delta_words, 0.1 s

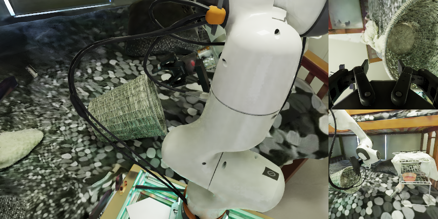R -27 558 664, -92 37 -13, 37 93 -1, 64. Camera 857, 0 74 67, 100 0 0

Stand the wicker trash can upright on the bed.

R left 8 down 1 away 3 tipaway 3 ccw 2 tipright 1 close 1
